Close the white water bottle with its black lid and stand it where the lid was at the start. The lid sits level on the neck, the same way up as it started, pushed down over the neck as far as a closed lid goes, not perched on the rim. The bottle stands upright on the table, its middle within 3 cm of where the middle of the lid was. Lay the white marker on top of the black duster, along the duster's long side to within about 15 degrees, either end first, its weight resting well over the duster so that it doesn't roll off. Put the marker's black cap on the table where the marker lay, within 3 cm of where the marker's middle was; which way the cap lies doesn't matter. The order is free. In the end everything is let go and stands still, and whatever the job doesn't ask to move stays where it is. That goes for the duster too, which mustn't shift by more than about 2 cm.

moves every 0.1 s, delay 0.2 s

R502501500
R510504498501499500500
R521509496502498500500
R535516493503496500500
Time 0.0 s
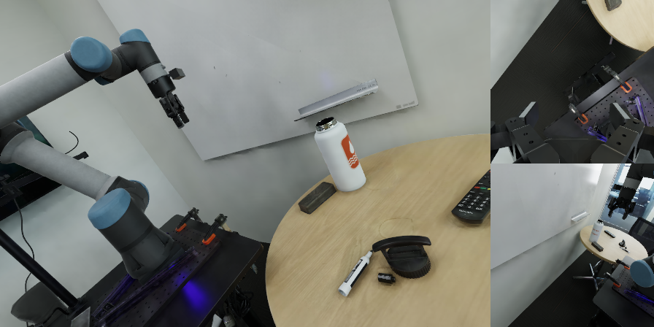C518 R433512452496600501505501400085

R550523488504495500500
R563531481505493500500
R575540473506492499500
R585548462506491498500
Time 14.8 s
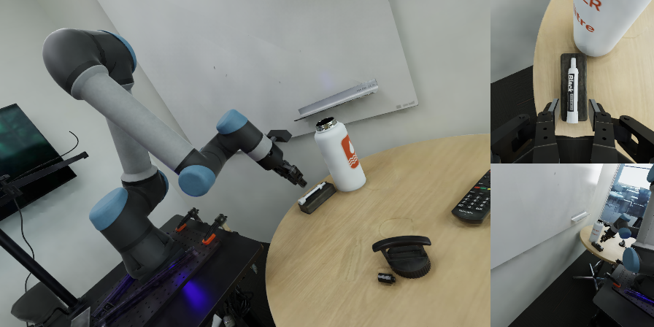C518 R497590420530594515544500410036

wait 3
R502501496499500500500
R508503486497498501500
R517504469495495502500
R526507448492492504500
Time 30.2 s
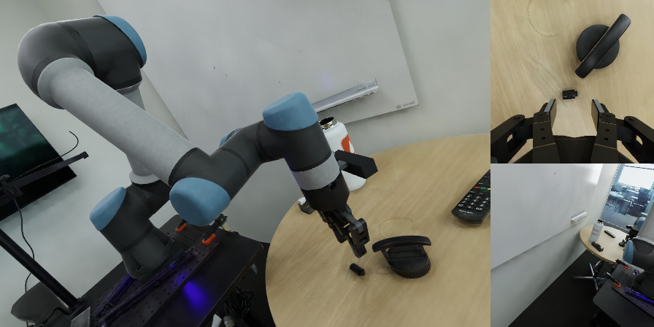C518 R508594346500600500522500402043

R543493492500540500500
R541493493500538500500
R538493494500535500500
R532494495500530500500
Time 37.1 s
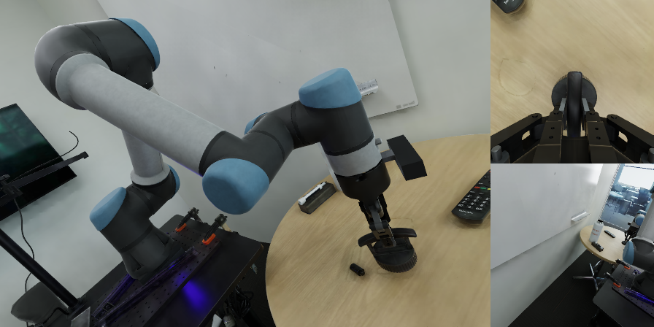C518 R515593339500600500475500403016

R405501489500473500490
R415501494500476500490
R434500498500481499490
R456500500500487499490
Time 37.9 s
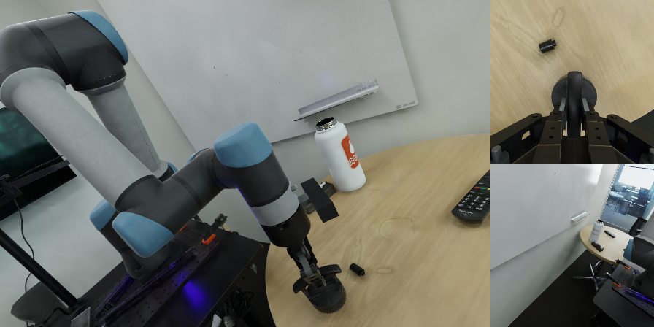C518 R484594336500600500506501400016

hold
hold
hold
hold
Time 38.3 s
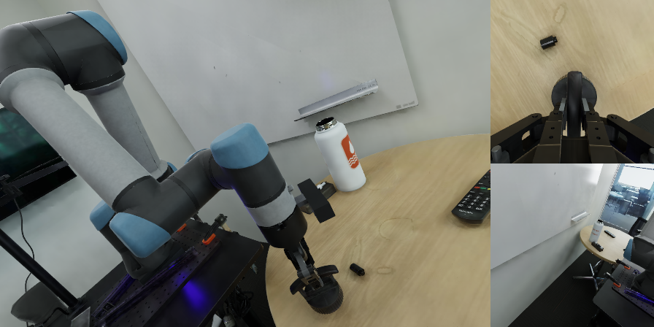C518 R484593336499600500506500400016

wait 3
R500507500
R500513500
R500519500
R500520500
R500520500
R500520500
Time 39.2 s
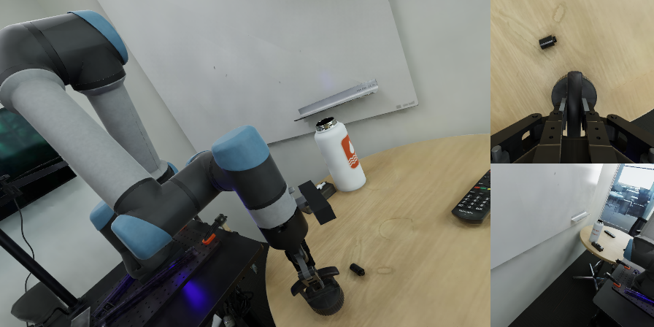C518 R484596336500600500506500400016

R499517501
R499514501
R499511501
R499508501
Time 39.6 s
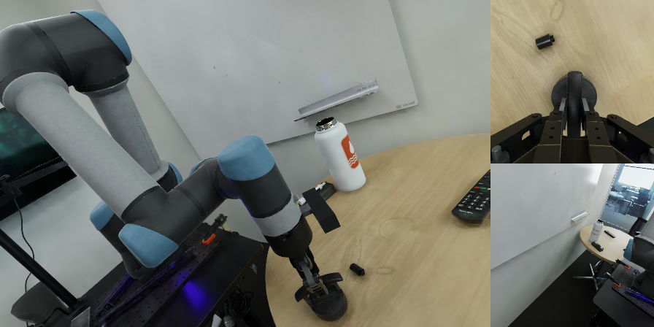C518 R484600336500600500506500400016

R499506500
R500505500
R500504500500500500520
R500503501500500500520
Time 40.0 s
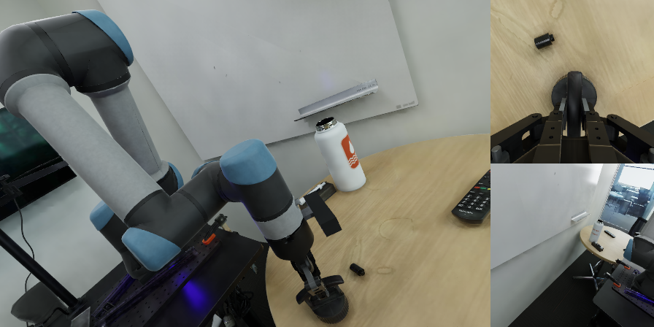C518 R484601336500600500506500400016

R500501500500500500520
R500499500500500500520
R500493500500500500540
R500486500500500500540
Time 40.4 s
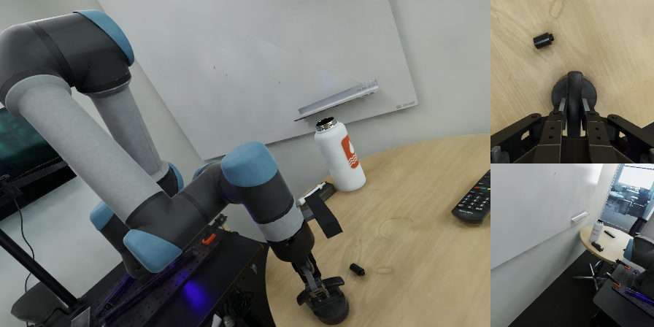C518 R484601336500600500506500400033

R500481500500500500540
R500476500500500500540
R501473500499500499540
R501471499499500499525
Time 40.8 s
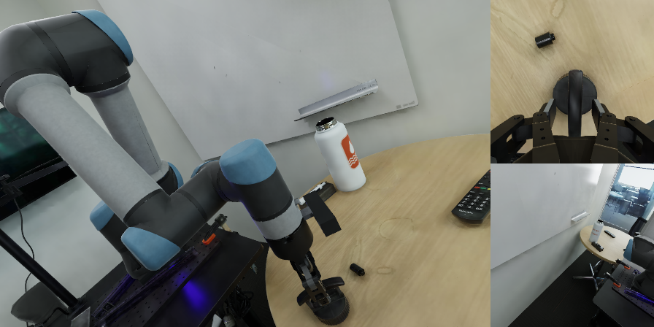C518 R483599336499600501506501400060

R501471499499500499511
R501471499499500499509
R501471499500500500505
R502471499
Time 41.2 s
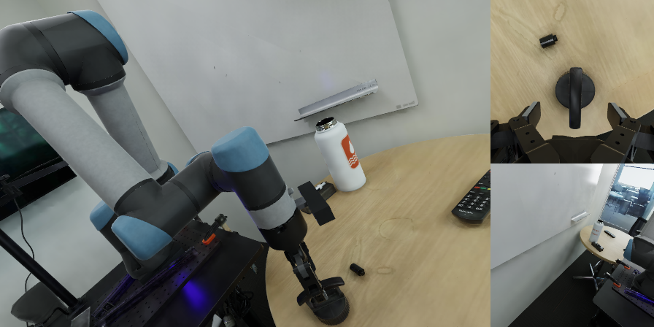C518 R483593336500600500506500400084

R502471499
R502470499
R502470499
R502470499
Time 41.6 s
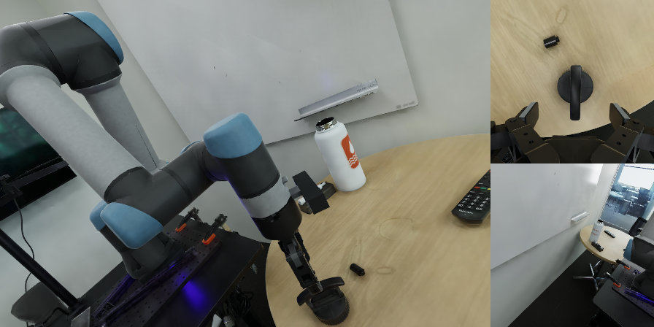C518 R483587336499600501506501400085

R501470499
R501471499
R501477499
R501483499
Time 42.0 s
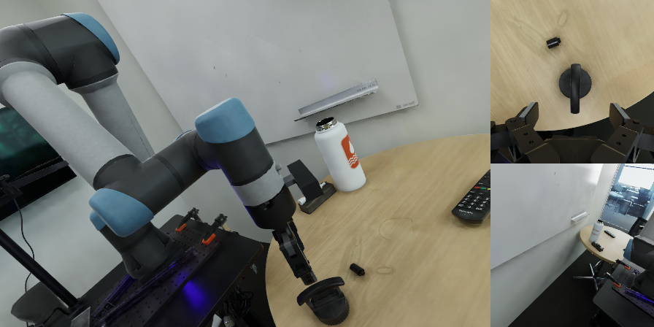C518 R483582336499600501506501400085

R502488499
R502491499
R502494499
R501496499
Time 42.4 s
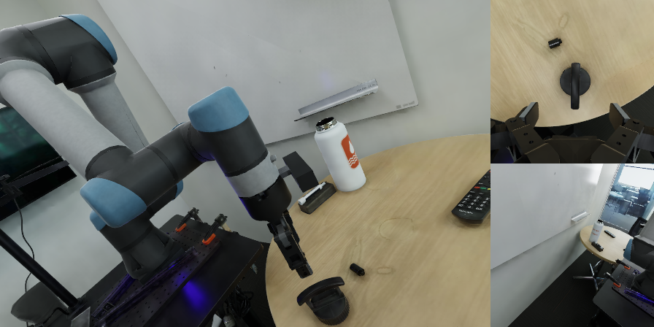C518 R484578336499600501506501400085

hold
hold
hold
R500502500
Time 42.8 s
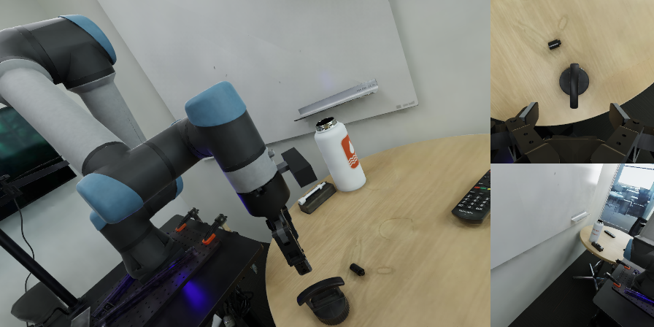C518 R484577336500600500506500400085

R500502500
hold
R500502500
R500502501
R499502501
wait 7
R507498504500499500500
R524492515500496500500
R548484535500491500500
R575473561500485500500
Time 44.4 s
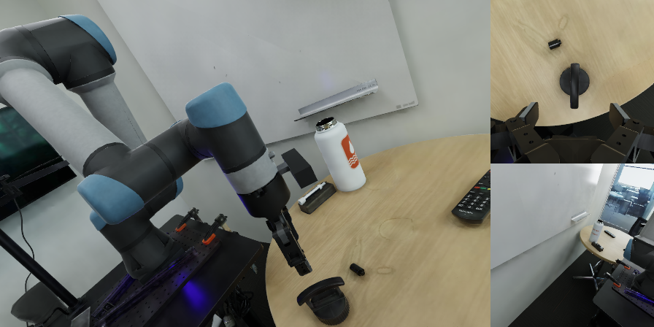C518 R484577336499600500507500400085

R597463592500479499500
R582468581500482499500
R589461606500479499500
R564471582500484500500
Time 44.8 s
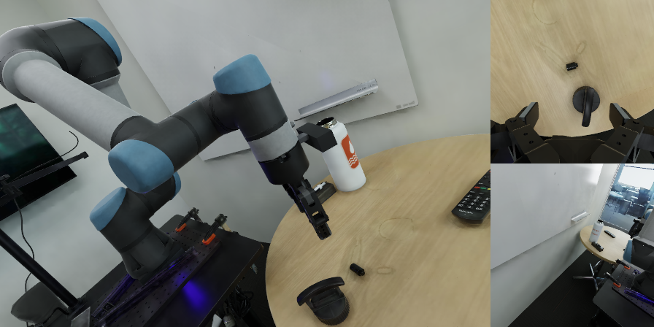C518 R502571351500600500519500402085

R570463609500481500500
R551471586500486500500
R556464614500482500500
R541472589500486500500
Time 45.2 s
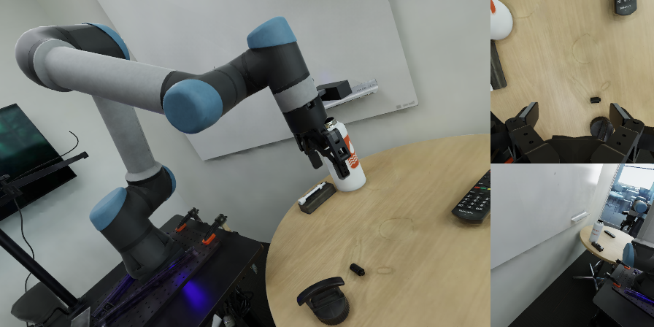C518 R520563376500600500535500406085

R542466613500483500500
R537463624500482500500
R527470602500486500500
R521470600500487500500
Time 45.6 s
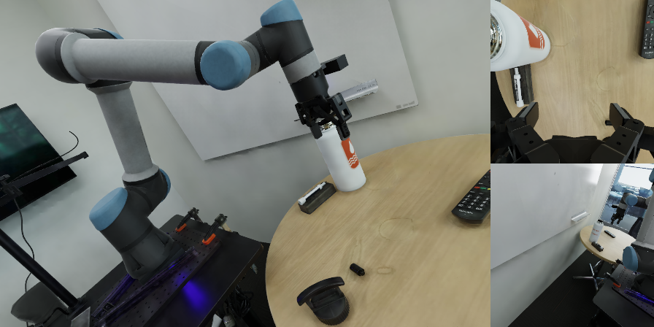C518 R529556398500600500546500411085

R514476579500490500500
R509483556500493500500
R505489536500495500500
R503494520
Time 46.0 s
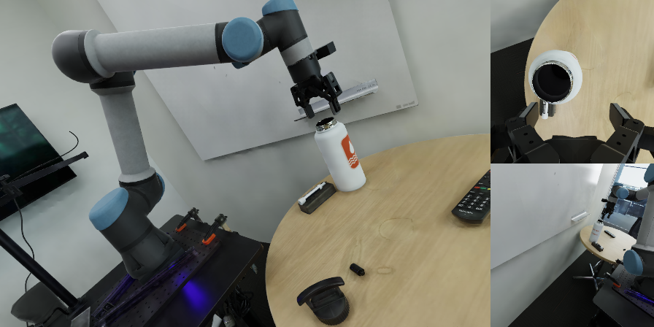C518 R533550421499600500555500416085

R502496510
R501498505
R501498503
R501499501
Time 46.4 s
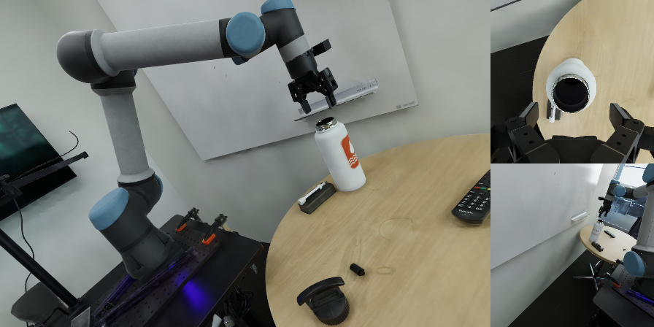C518 R534548425499600500557500418085

hold
hold
hold
hold
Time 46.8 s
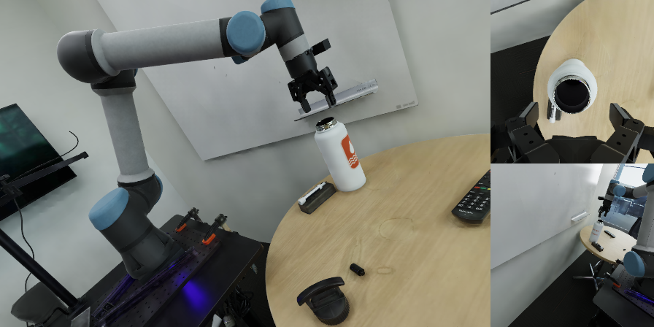C518 R534548426499600500557500418085

R500506500
R500512500
R499518500
R499522501
R499525501
R499523501
R499521501
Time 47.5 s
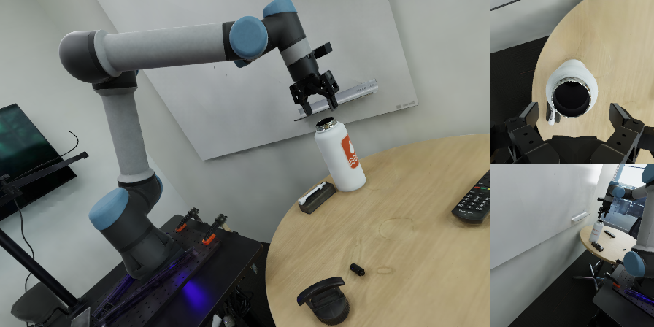C518 R534553426500600500557500418085

R498520501
R498516501
R498513500
R499510500
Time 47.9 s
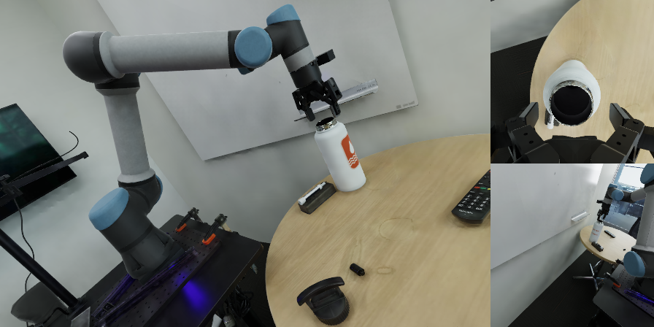C518 R534557426500600500557500418085

R499507500
R499505500
R499503500
R499502500500500500460
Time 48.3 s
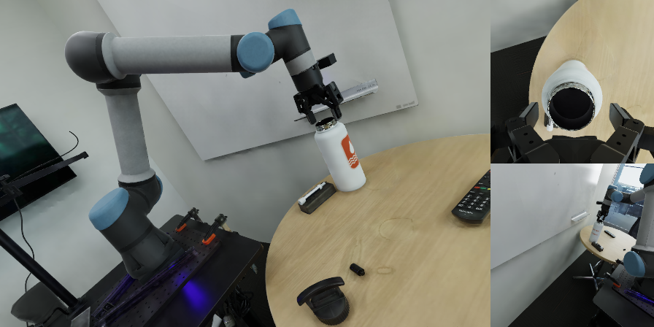C518 R534558426500600500557500418085

R499502500500500500460
R499501500500500500460
hold
R499500500500500500460
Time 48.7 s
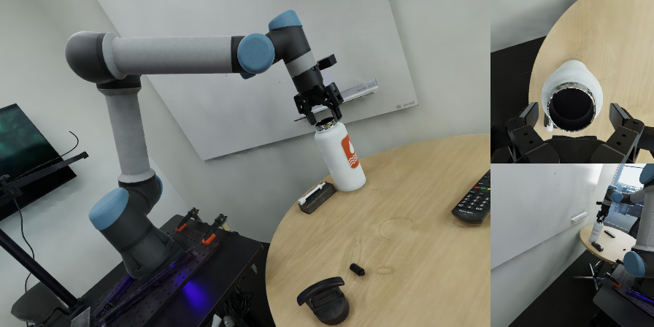C518 R534559426500600500557500418068

R500499500500500500460
R500498500500500500460
R500498500500500500460
R500498500500500500460
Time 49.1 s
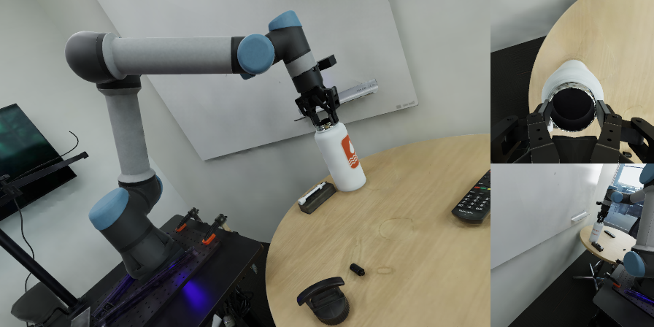C518 R534559426500600500557500418053

R500498500
R500498500
R500498500
R500492500
R500486500
R500480500
R501474500
R502476500
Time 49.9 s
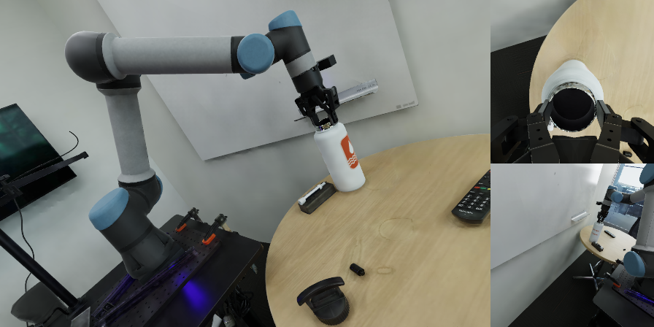C518 R534558426499600500557501418053

R502474500
R502473500
R502471500
R502470500
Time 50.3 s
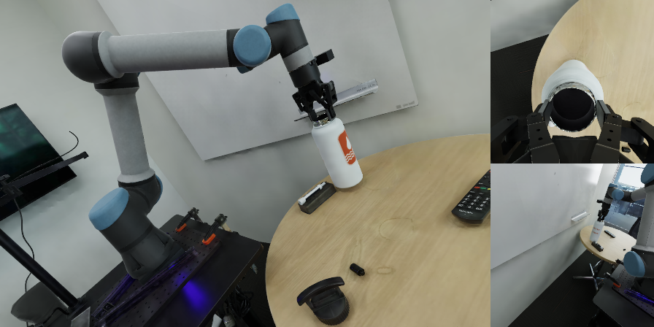C518 R533554426498600500557501418053

R502474500
R502480500
R502485500
R502489500
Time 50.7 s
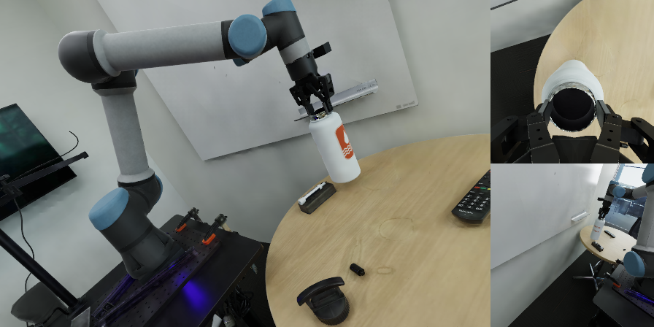C518 R533549426498600500557501418053

R502491500
R502492500
R502494500
R501497500
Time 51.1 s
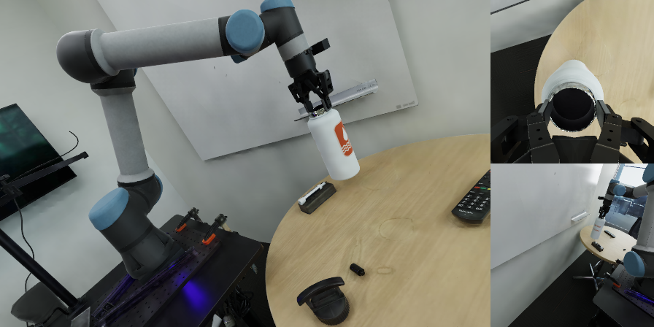C518 R534547426499600500557501418053

hold
hold
hold
R500502500
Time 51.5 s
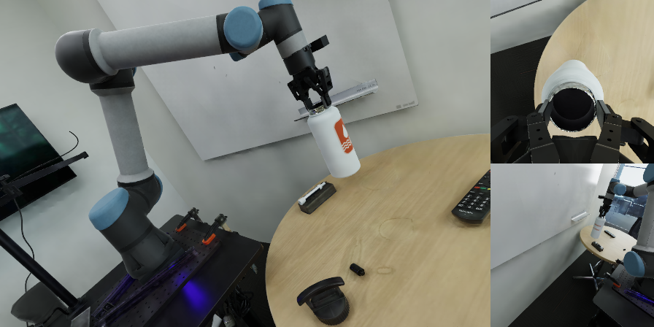C518 R534546426500600500557500418053

R500502500
R500502500
R500502500
R500502500
R500502500
R500502500
R501503489500502500490
R505506458500506500490
R508510413500512500490
R506515364500519500490
R504513379500517500490
R495516352500521500490
